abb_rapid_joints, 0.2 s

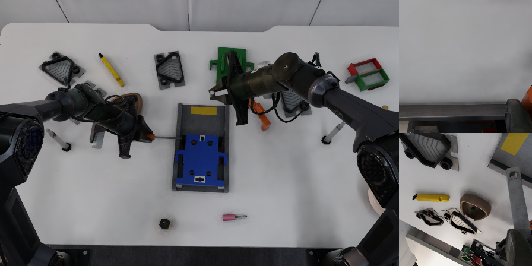R joints 22 109 -73 47 38 61, 388 -44 167, 23 62 -75, -90 -15 -41, 11. L joints -9 119 -60 -50 42 -57, 327 140 50, -3 -51 -86, 100 -5 -1, 16. Camera -1 1 858, 38 0 -92, -1 -100 0
T_ROB_R: MoveAbsJ [21.9,109.0,-73.4,46.6,37.8,60.8], vmax, fine, tool0;
T_ROB_R: g_MoveTo 11.1;
T_ROB_L: MoveAbsJ [-9.3,118.7,-59.9,-49.6,42.2,-57.0], vmax, fine, tool0;
T_ROB_L: g_MoveTo 15.7;

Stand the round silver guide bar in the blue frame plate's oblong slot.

T_ROB_R: MoveAbsJ [24.1,106.9,-69.5,48.7,36.5,72.3], vmax, fine, tool0;
T_ROB_R: g_MoveTo 0.0;
T_ROB_L: g_MoveTo 0.0;
